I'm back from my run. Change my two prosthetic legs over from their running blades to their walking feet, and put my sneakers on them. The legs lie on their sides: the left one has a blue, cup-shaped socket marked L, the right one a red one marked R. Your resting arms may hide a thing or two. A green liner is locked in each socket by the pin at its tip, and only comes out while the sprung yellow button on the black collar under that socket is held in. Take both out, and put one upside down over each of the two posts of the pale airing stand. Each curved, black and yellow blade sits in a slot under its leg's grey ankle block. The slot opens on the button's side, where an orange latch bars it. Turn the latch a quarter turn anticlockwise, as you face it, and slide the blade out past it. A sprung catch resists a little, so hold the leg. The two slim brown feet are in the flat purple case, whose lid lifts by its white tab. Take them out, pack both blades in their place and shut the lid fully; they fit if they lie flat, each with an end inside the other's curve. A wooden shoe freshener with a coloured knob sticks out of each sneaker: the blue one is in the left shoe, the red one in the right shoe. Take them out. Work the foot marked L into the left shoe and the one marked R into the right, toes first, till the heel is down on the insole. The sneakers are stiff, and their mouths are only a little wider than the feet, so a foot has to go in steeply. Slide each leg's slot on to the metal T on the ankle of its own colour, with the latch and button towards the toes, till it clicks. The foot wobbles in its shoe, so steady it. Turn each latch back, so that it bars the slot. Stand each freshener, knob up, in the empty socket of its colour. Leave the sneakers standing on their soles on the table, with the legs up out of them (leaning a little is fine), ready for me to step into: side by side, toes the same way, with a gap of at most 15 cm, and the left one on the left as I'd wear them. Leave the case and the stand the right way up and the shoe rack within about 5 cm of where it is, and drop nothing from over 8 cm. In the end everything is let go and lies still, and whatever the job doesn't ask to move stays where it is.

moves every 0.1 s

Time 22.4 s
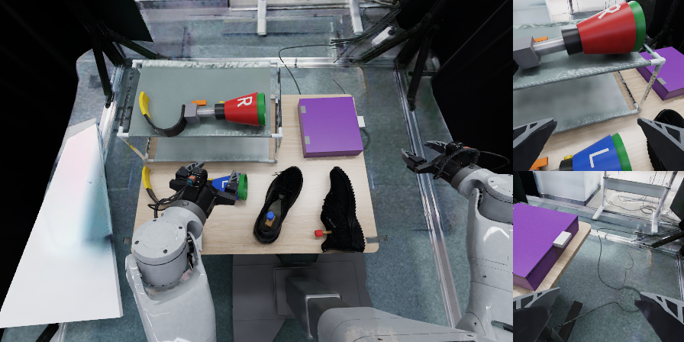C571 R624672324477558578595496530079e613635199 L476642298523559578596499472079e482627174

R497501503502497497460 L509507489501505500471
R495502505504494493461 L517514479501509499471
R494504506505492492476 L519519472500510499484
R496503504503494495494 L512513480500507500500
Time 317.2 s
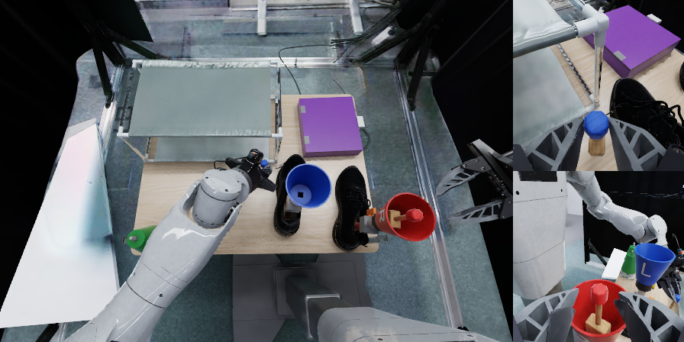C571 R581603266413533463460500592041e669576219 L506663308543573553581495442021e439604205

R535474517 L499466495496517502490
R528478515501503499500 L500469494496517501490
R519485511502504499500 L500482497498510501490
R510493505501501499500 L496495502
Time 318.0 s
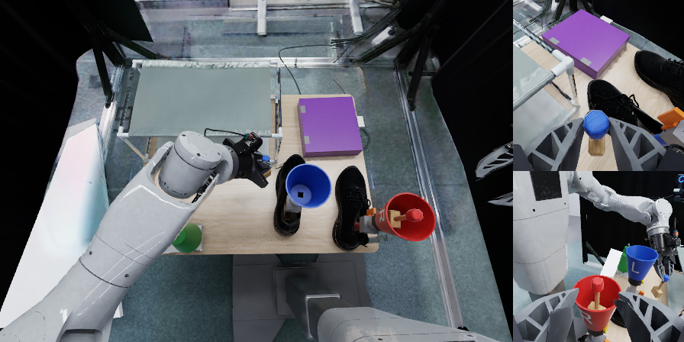C571 R591596270412533464463501593041e670565219 L506646305556576533560490420021e432590214

R503497502e499485504 L492475504500507501490
R502497501 L491470503501508501490
R501497501 L488464506502508500490
L492477505501505500490
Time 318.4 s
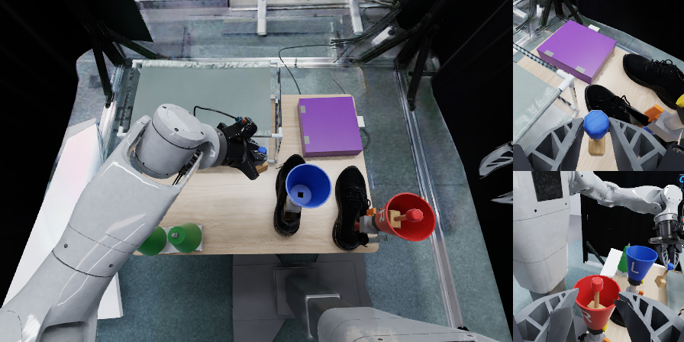C571 R592595271413533464462500593041e670561220 L503635305559576526550491414021e431585217

L491478506502504501490
L491471504502506500490
L489464507503506500490
L492477506502503500490
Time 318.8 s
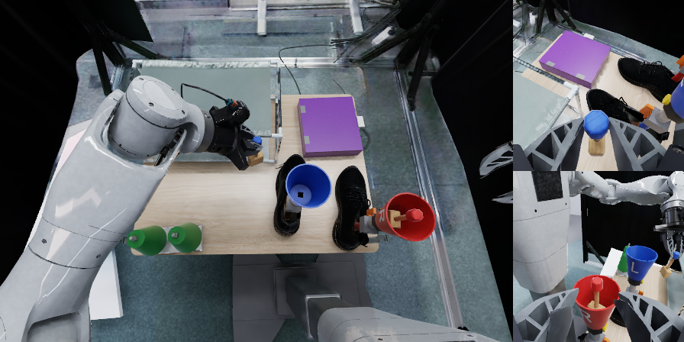C571 R592595271413534464462500592041e670561220 L501624307561576523543493410021e431582219

L493476505502503500490
L492470503503504500490
L490463507504504500490
L492476505503503500490
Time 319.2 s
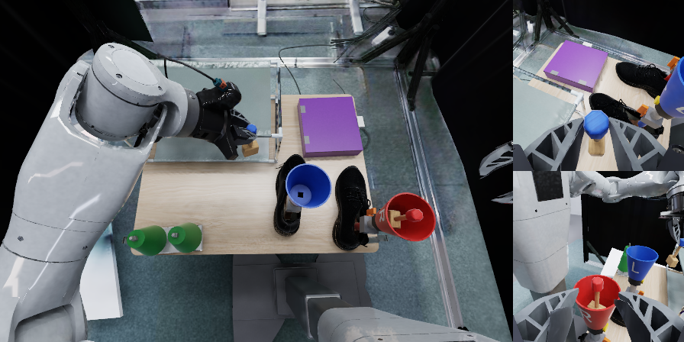C571 R592595271413534464462500592041e670561220 L498612308562575522538496407021e431580221

L498475502503503499490
L500469497503506500490
L500462499504506500490
L500475501503503499490
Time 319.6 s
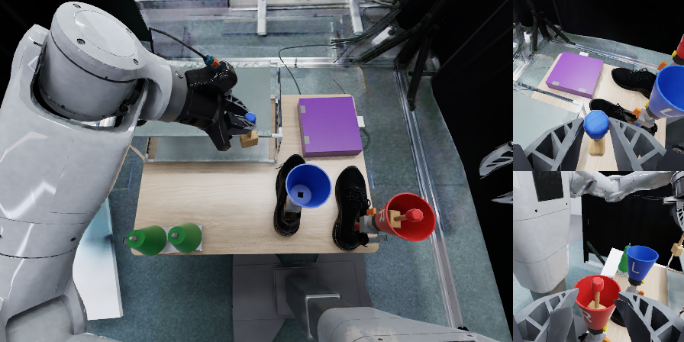C571 R592595271413534464462500592041e670561220 L498601307564574520531500405021e431578224

L505478496503504499490e499489502
L510473489502507500490e499488504
L511468487503509501490
L508479493503506500490
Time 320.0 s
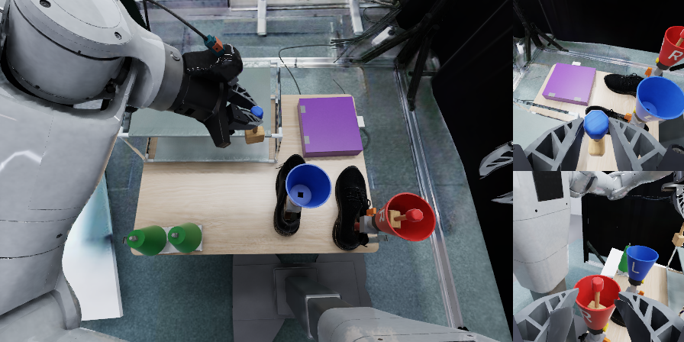C571 R592595271413534464462500592041e670561220 L501590303566573517522503402021e431575226

L513489488501506499490
L521492479500508499490e499492500
L527490475500510499490e499491502
L514495485500506501490
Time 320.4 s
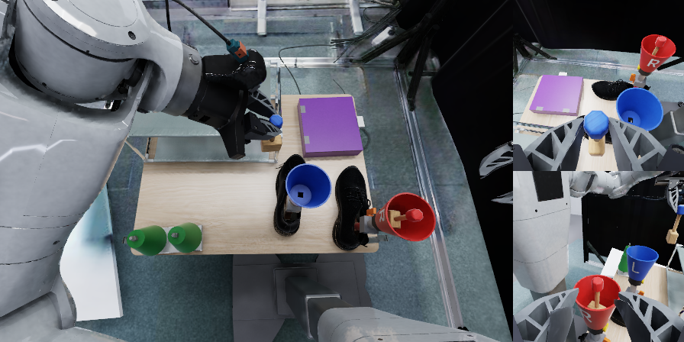C571 R592595271413534464462500592041e670561220 L509587296568572510511503401021e431573226

L515499484499506500490
L523501479499508499490
L526501476499509500490
L517501484499506500490e500494502
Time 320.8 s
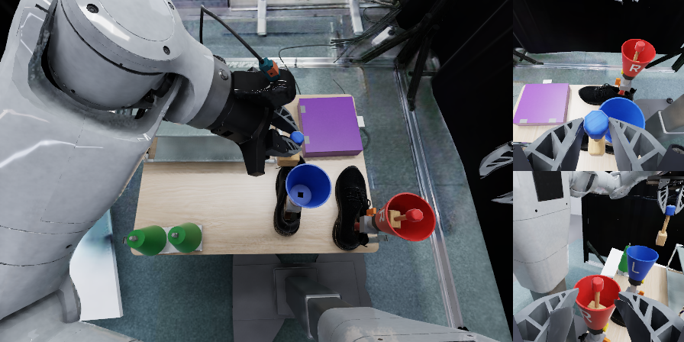C571 R592595271413534464462500592041e670561220 L517587288570572501501501400021e431573228

L514500486499505499490e499492500
L512502488499504500490
L513501487500505500490
L511500490500504500490
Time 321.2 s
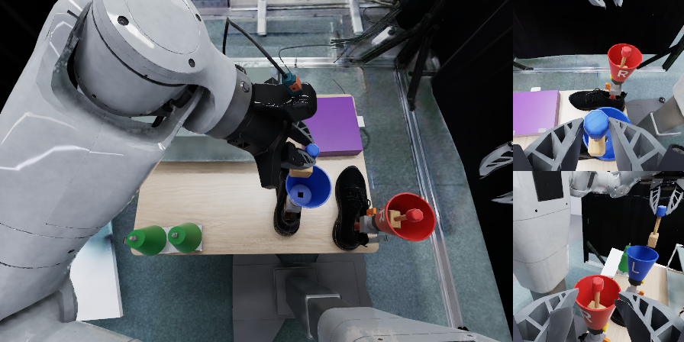C571 R592595271413534464462500592041e670561220 L522587283570572496495500400021e431572229

L509500492499503500490
L507500493e500493500
L506500494500502500490e499491499
L503501496
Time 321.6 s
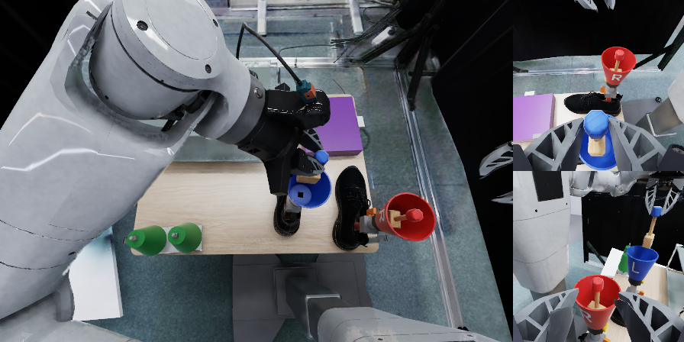C571 R592595271413534464462500592041e670561220 L525587280570571494492499400021e431570229

L503501496500502500490
L503501496
L504500496499502500490
L504500497
